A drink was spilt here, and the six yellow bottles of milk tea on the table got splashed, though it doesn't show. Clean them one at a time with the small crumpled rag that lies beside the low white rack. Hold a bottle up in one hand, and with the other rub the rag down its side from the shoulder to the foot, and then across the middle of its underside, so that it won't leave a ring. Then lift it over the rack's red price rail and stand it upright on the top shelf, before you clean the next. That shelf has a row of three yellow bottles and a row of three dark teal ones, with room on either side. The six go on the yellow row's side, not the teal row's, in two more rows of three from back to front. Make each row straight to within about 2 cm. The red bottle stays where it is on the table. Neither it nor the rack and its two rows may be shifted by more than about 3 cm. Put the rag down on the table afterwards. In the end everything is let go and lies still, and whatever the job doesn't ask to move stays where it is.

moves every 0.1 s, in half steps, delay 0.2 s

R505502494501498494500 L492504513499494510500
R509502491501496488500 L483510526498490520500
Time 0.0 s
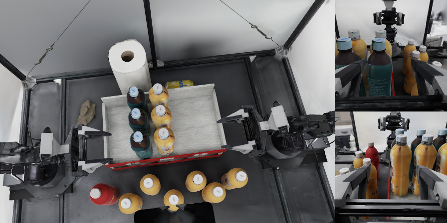C570 R534687298401496489489501599070 L455686290599498511511495401069

R518498480504492478500 L468510549494480536500
R525490471505488472500 L458508566493472545500
R531488461506482466500 L451510577490466551500
R535488460508482463500 L449510581488464553500
R539488458510480461500 L447512581484464555500
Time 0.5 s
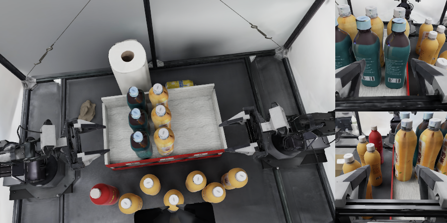C570 R537691296402514485485501599070 L449692299594524524525497403069

R539490458513480459500 L447514579478464554500
R539492458512478461500 L447518575474464551500
R539496456513478459500 L446520572470464549500
R541500456514476461500 L446526570469464547500
R544504453514472463500 L446528570465462544500
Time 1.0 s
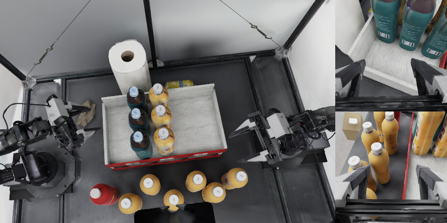C570 R546693287416547474471501596070 L436699317565565540553500415069

R544516451514472467500 L444532568461462542500
R544522451513470473500 L444534568460462538500
R542526452510472481500 L442538566458462536500
R535524460507474489500 L443544564456462533500
R526516469505480494500 L443556562454462531500
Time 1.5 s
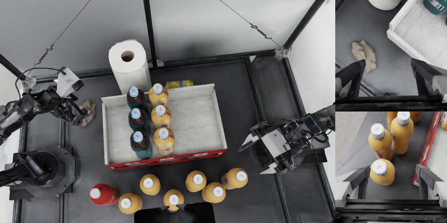C570 R555699278438571467453501588070 L422709332525592529576500435069

R519516478505486494500 L443566560452462529500
R511510487502492496500 L454590549457468523500
R507506493 L466612538462474520500
R504500498 L483612522472484513500
R502500496 L495606509483492508500
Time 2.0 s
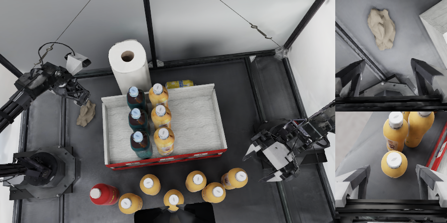C570 R560702273446576463444501583070 L409727344497600495590500457069

R502498498 L502578498489498505500
R502496498 L504554496494498501500
L504524498
L502504496
L502494496
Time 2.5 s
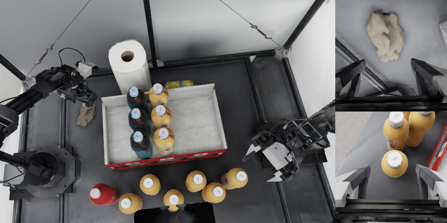C570 R560703273447576463444501583070 L408747346492598482592501461069

L502492498
L502492498
L502492498
L502492498
L502492498
L502492500
L500494500
hold
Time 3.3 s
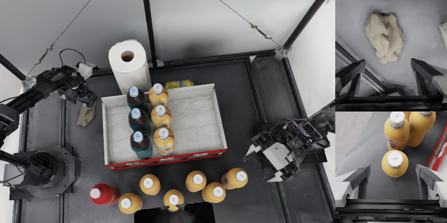C570 R560703273447576463444501583070 L408748346492598482592500461069

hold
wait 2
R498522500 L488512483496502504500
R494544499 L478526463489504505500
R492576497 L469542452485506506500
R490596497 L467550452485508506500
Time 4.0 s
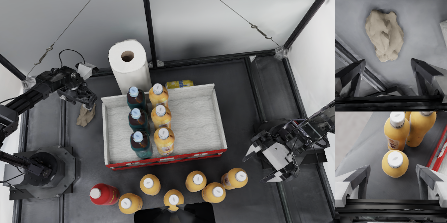C570 R560704273447576462443501582070 L407748344492598480592500462069

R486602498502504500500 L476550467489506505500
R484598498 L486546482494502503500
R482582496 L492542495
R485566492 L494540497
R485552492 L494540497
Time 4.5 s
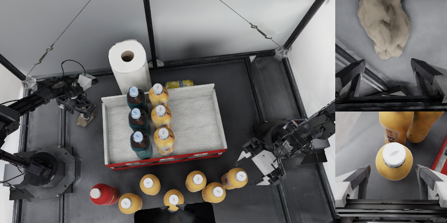C570 R558723272446576463444500583070 L403757337489596474591500459069

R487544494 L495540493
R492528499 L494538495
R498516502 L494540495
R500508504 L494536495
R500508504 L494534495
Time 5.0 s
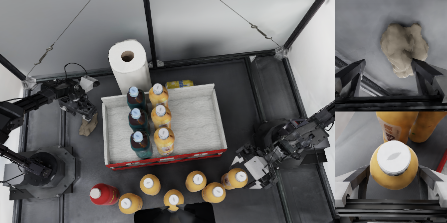C570 R555732270446576463444500583070 L403762337489596475591500458069

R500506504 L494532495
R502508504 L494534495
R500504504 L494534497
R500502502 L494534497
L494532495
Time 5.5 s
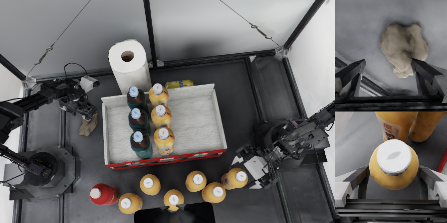C570 R555732270446576463444500583070 L403762337489596475591499458069

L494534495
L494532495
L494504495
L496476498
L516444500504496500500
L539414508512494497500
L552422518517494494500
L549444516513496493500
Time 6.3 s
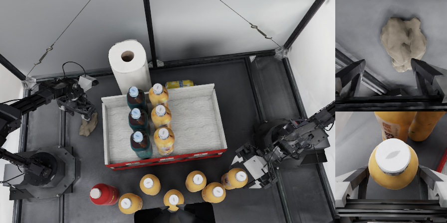C570 R555733270446576464445500583070 L404756337489596475592500461069

L531472512509498495500
L515486508
L507494507
L507496507
L507496507
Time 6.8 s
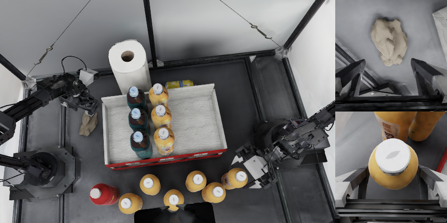C570 R555732270446576464445500583070 L410748338492598482593500464069

L506498505
L505498507
L502500502
L502500502
hold
hold
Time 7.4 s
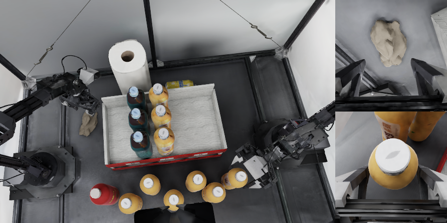C570 R555733270446576464445500583070 L411747339493598483593500463069

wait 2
L486512478494496501500
L473522457488490503500
L469538432483496506500
L473546420483502508500
L483546440489504507500
L492544465494504503500
L494542481
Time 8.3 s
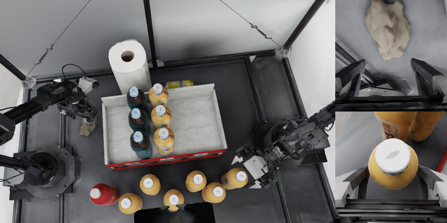C570 R555733270446576464445500583070 L407753330490596475593500464069

L492542485
L491540487
L491540487
L491538489
L491538487
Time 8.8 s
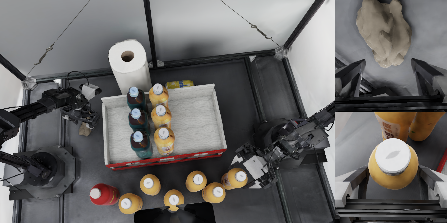C570 R555733270446576464445500583070 L407761328489596474593500464069

L491526487
L491514487
L491508487
L491506487
L491506487
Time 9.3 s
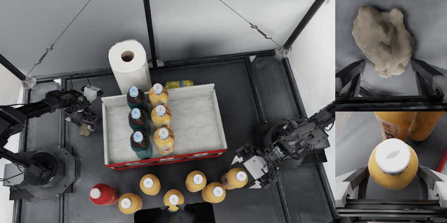C570 R555733270446576464445500583070 L407765328490596474593500464069

L491506487
L491506487
L493504491
R500500500498500500460 L493504491498500502460
R500500500500500500460 L493504489498500502460
R500502500500500500460 L493504493498500502460
R500502500500500500460 L493504493498500502460
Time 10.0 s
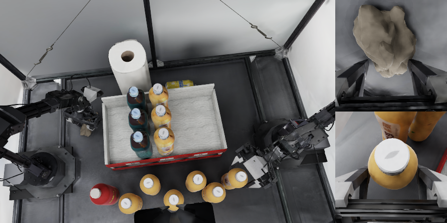C570 R555733270446576464444500583067 L408766327490596474593500464058

R500500500500500500460 L493504493498500502460
R504478502 L493476493
R506454503 L491448491
R506404503500504502490 L494396497515506492490
R502360500495510506490 L501356508532510481490
